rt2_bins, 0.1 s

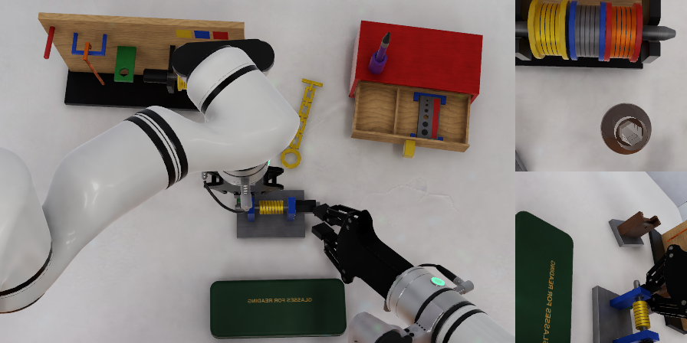R 331 -40 69, 57 58 -58, 69 3 72, 20. L 372 56 39, 2 1 -100, 5 -100 -1, 10. Camera 157 26 916, 26 2 -96, 7 -100 0

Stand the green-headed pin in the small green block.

0 128 128 128 128 128 128 179 128 128 128 128 128 128 236
